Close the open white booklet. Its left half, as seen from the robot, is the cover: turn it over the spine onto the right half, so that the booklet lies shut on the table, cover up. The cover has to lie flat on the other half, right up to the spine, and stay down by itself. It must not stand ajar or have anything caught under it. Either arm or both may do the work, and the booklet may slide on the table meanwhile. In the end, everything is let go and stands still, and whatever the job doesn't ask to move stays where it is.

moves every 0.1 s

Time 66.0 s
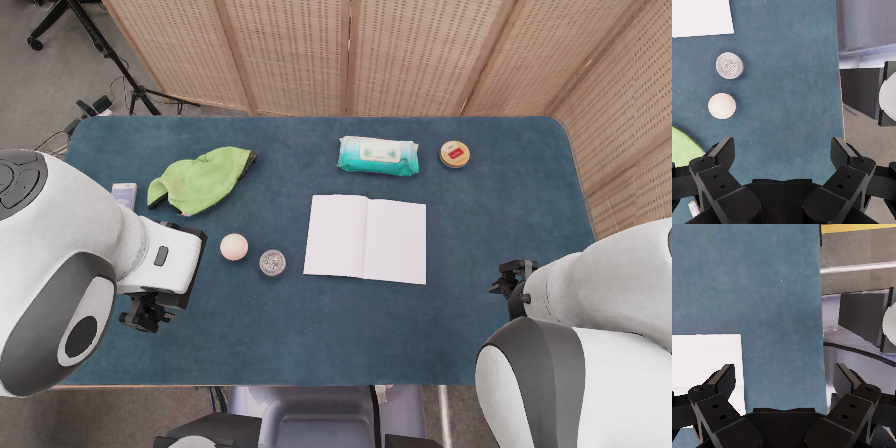C569 R564640267498600500491500400085e553556150 L442641280498600500485499401085e428556163

R498506509 L506506507
R496512517 L512512515
R492525534 L523525528
R487538547 L533538538499498500500
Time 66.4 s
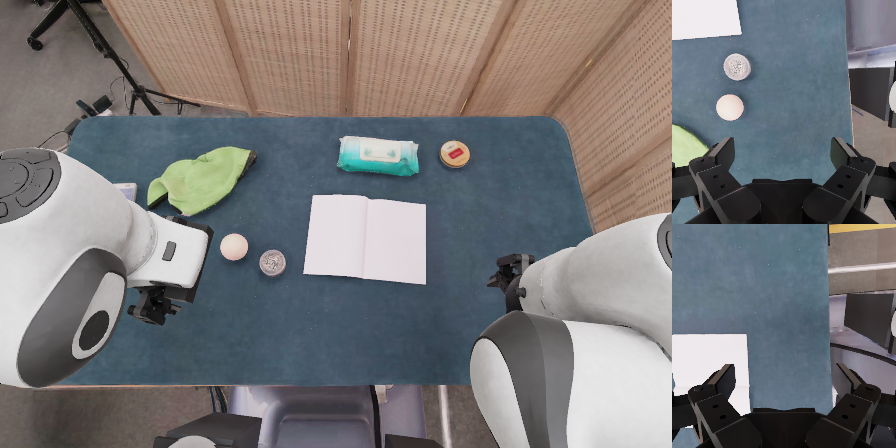C569 R564643271499600502492502400085e554554154 L445643284498600503485502401085e429554167

R483551560 L543551548497497500500
R480560568497501501500 L549559554496497499500
R479567572497501501500 L551566558496497499500
R479570573496501501500 L551569560496496499500
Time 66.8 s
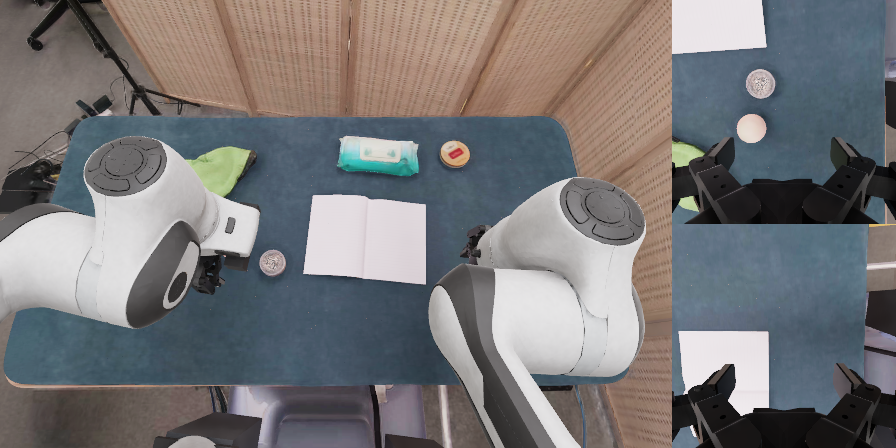C569 R560657288500600503493503400085e555548176 L457658298499600504486503401085e433549189

R480573572496501501500 L549573559496496499500
R481574571497501501500 L548574558496496499500
R483577568 L545577557496496500500
R484579565 L543579555497497500500
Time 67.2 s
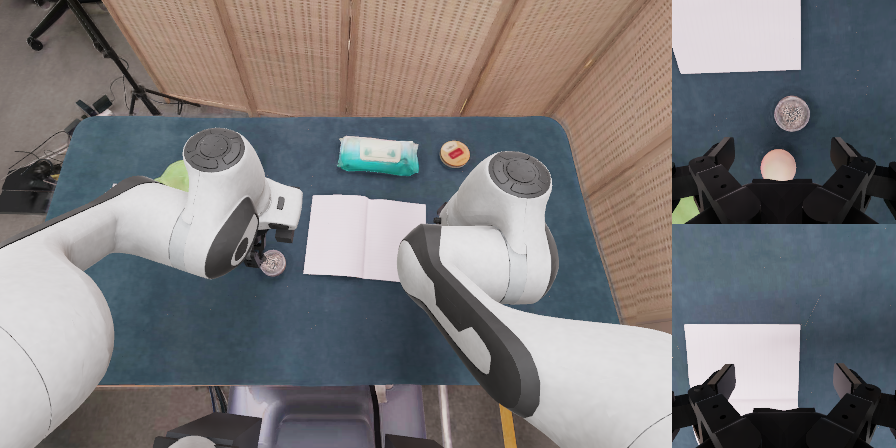C569 R554677306499600501493501400085e556550205 L469677313500600502489502401085e438550218

R487578558 L538578550498497500500
R489576552 L534577545498497500500
R491567542 L527569536498497501500
R493559534 L521560529
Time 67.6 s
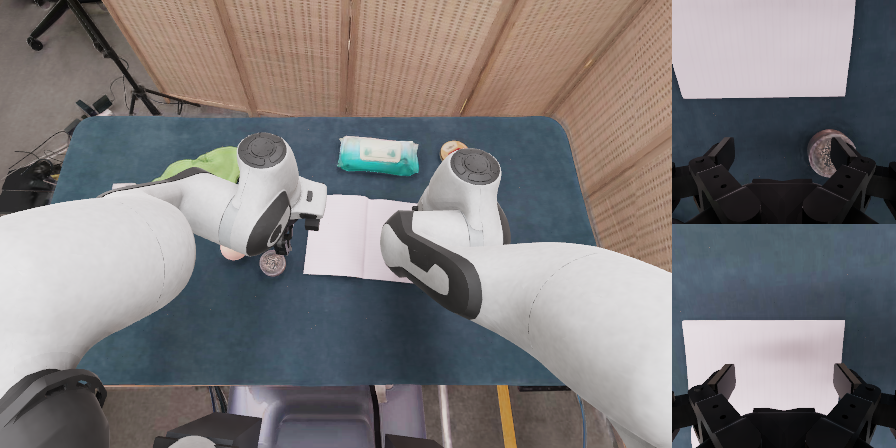C569 R551695317499600500493500400085e556558226 L477695323501600500491500400085e443559239

R496546525 L514547522
R497535519 L509536516
R499522514 L504522512
R500513510 L502513508
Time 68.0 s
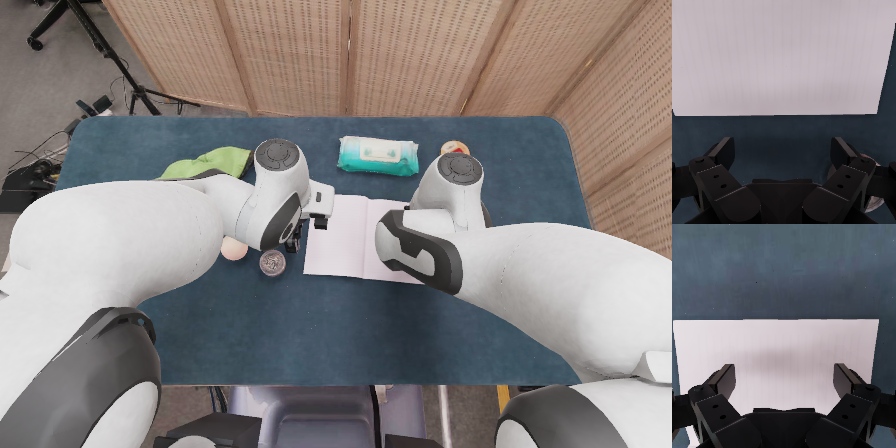C569 R550706322498600499493499400085e556565237 L481707328501600499491499400085e446566249

R500507507 L501507506
R500505506 L501505504
R500505504 L500505503
R500506503 L500506502
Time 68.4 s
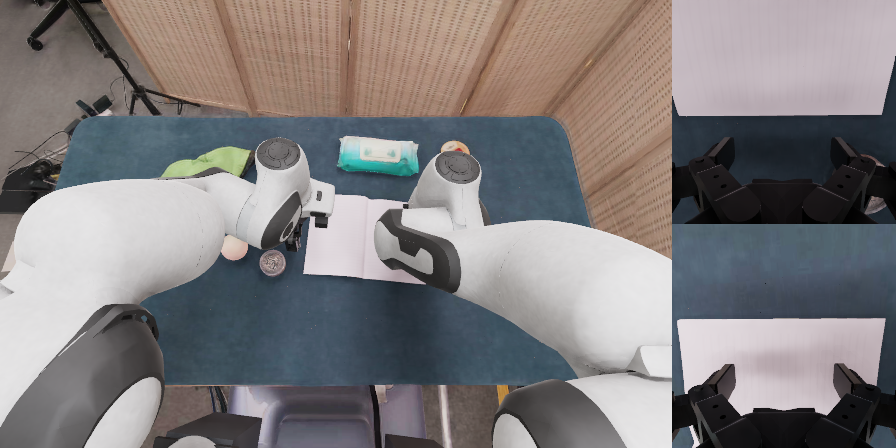C569 R550706323499600500492500400085e556566237 L481707329500600500492500400085e446567250

R501506502 L500506502
R501504501 L501505501
R502502501 L501503501
hold
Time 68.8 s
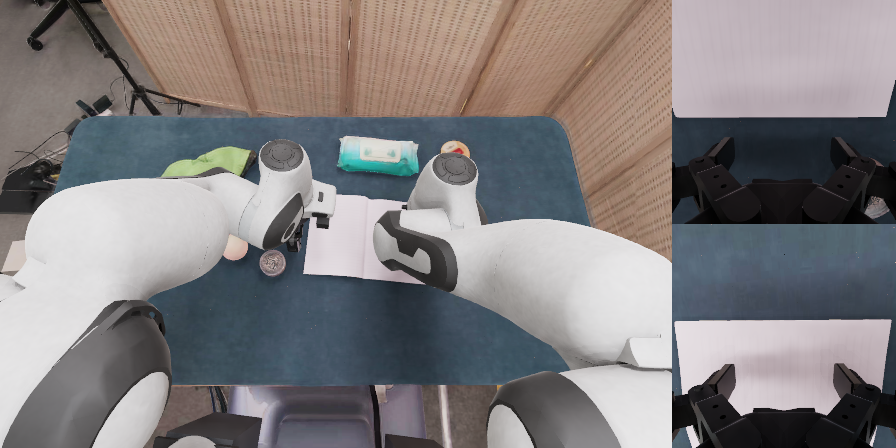C569 R550708324500600500492500400085e556567239 L481709329499600499492499400085e447567251

hold
hold
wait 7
R501505499 L500505500
R503510499 L501510501
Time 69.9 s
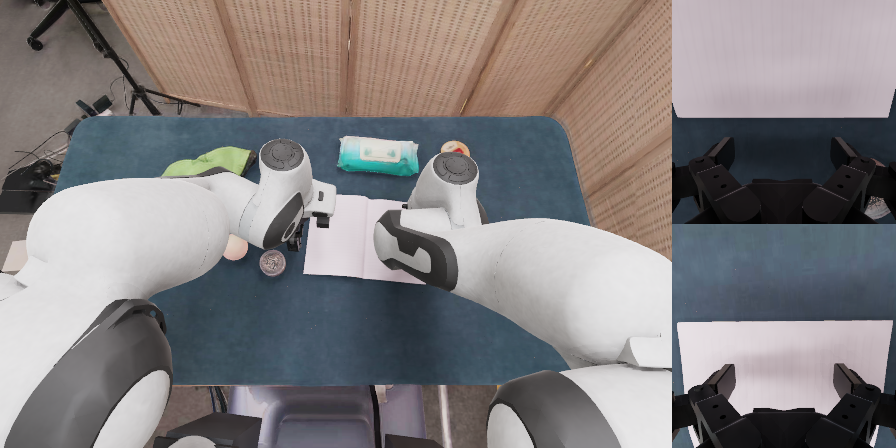C569 R550708324500600500492500400085e556567239 L481709329499600500492500400085e447568251

R504514499 L502514501
R505516499 L502517501
R505515499 L502515501
R504514500 L502514502
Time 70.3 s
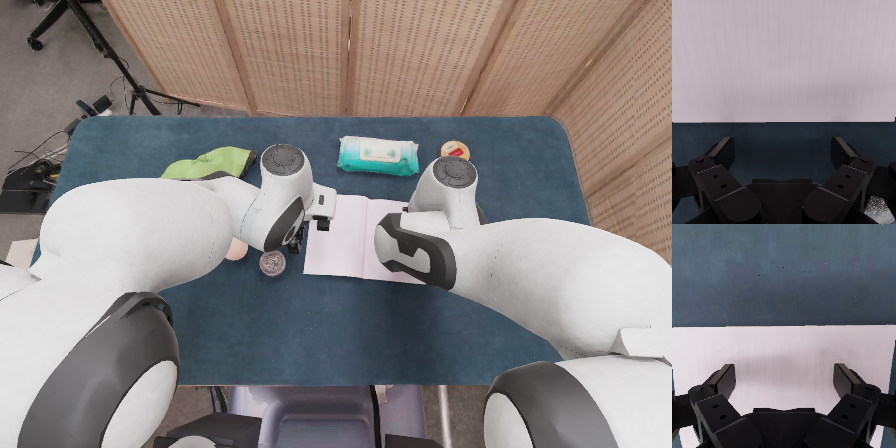C569 R551711323500600499492499400085e556568240 L481712329499600500492500400085e448569253

R503513501 L502513503
R502511501 L502510504
R502510502 L501510504
R502511502 L501510503
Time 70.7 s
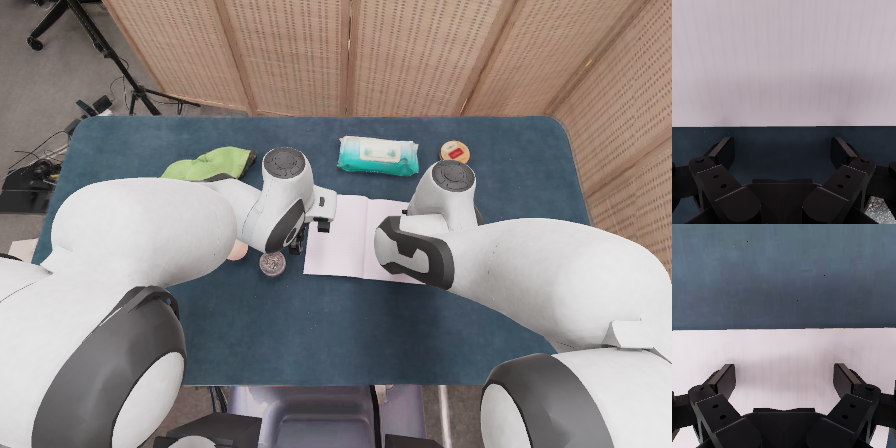C569 R551714323500600499492499400085e556569241 L482714329500600500492500400085e448570254

R502509503 L501509503
R502507503 L501507503
R502505503 L501505503
R502504503 L501505502
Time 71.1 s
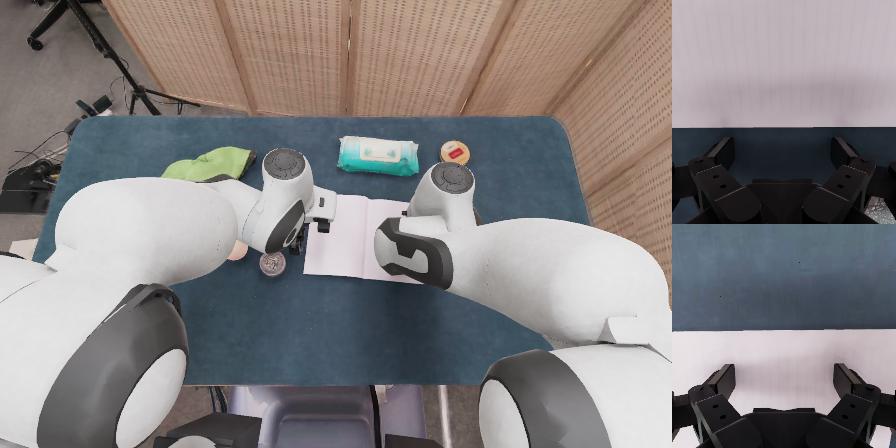C569 R551715323500600499492499400085e556570242 L482715329500600500492500400085e448571254

R502504503 L501505502
R502504503 L501505502
R502504502 L501505502
R502503502 L501504502
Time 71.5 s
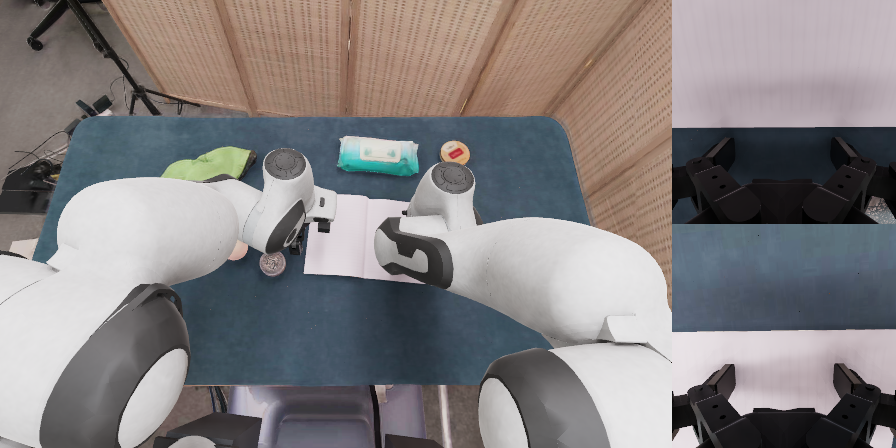C569 R551715323500600500492500400085e556570242 L482715329499600500492500400085e449571255

R501503501 L501504502
R501503500 L501504502
R501503500 L501504502
R501503500 L501504502
R501503500 L501504502
R501503500 L501504502
R501503500 L501504502
R501503500 L501504502
R501503500 L501504502
R501503500 L501504502
R501502500 L501501502
R501502500 L501497502
R501502500 L504497501
R501502500 L506498500
R501502499 L507498499
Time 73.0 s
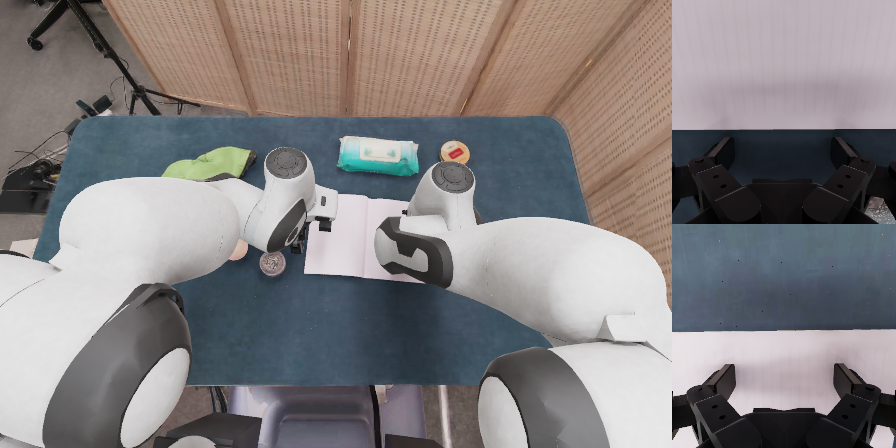C569 R551715324500600500492500400085e556570242 L483715330500600500492500400085e449571255

R501502499 L508498498
R501502499 L509498497
R501502499 L509497497
R501502499 L509496496499500499500
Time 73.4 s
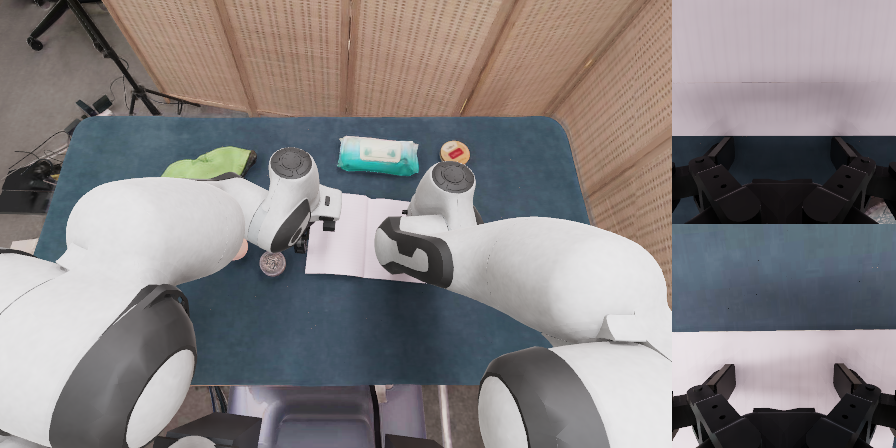C569 R551715324500600500492500400085e556570242 L485715330500600501492501400085e449572255

R501502499 L510494496499500498500
R500502499 L511490496498500491500
R500502499 L513485495497499484500
R500502499 L514478495497500477500
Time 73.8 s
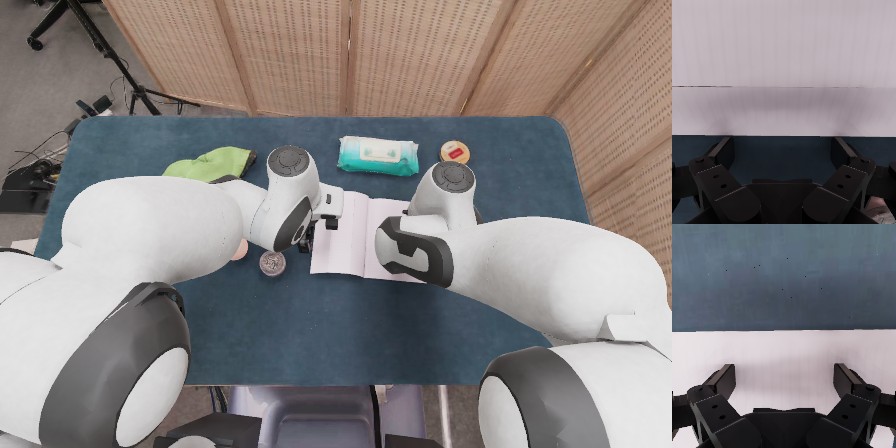C569 R551715324500600500492500400085e556570243 L488714330507600499494500400085e447572255

R500502499 L511471496498501473500
R500502498 L511465495498502472500
R500502498 L512460493499502472500
R500502498 L509467491500503480500
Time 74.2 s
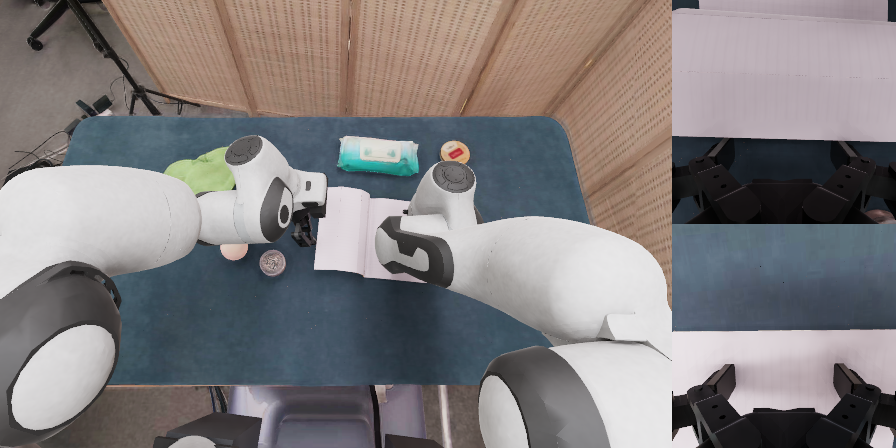C569 R552715324500600500492500400085e557570243 L492707332534594497496499400085e435571256

R499502498 L506476489500503489500
R499502498 L503485486500503495500
R499502498 L504489485500504497500
R499502498 L503490485500504498500
